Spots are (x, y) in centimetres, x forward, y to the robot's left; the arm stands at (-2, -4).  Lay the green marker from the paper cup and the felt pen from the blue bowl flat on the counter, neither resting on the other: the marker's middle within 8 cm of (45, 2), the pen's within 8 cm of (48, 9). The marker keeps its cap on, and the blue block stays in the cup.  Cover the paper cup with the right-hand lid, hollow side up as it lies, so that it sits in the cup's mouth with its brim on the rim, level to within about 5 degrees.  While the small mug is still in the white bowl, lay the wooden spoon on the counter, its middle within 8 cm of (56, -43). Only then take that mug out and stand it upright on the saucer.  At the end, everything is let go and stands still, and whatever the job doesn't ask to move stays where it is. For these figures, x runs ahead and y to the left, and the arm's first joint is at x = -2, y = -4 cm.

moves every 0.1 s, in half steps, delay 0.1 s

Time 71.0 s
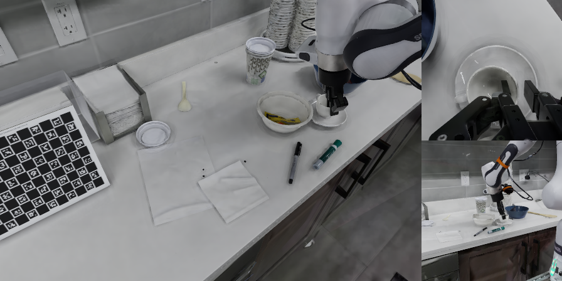C547 R586634403530595509508507401027e639504330

R499494496
R500494498
R502494498
R502496498
R502498498
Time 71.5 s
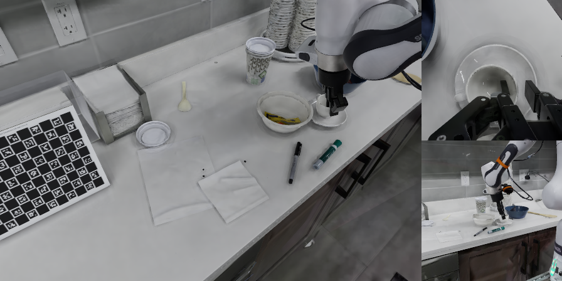C547 R585634403530595510508508401027e639504330

R503500496
hold
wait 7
R498478500
R498456500
R494410499500500502540
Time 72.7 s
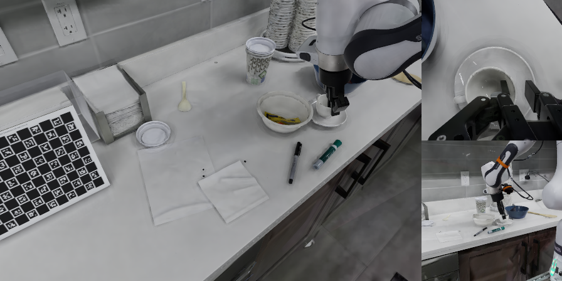C547 R586632403531595510507508401027e639502327

R490370499500498502540
R486352498500496502540
R484350496498496502532
R485382494498496502523
R486416496496496501515
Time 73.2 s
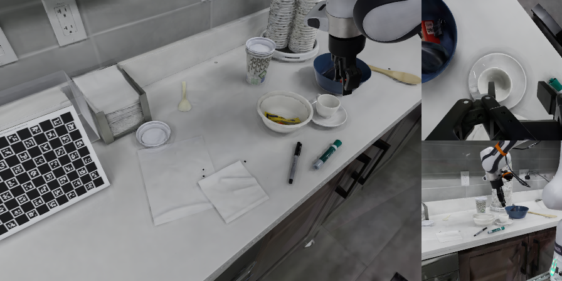C547 R585610403531594511506510401060e643499319

R490460501496496501506
R492488503494496501500
R491502505494496501500
R491506505494496501500
R489506505494496501500
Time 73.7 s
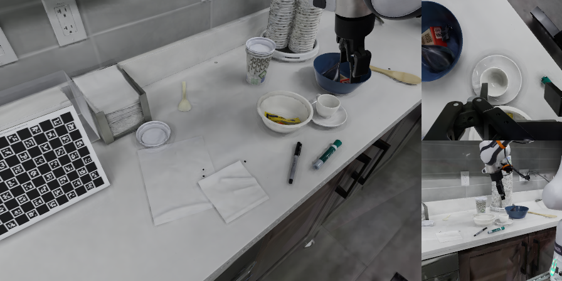C547 R585602402531594511506510401070e644497314

R489506507493496503500
R489506507496496501500
R491506509
R495506507
R497504506
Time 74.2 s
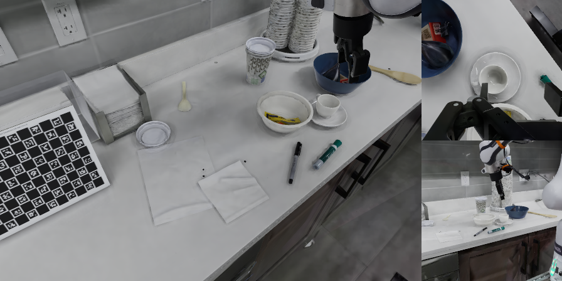C547 R584602402530595510508508401070e644497315

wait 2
R502496498
R502496498
R502498498
R504498499
R504498499
R504498499
R504498499
R504498499
R504498499
R504498499
R504498499
R504498499
R504500499
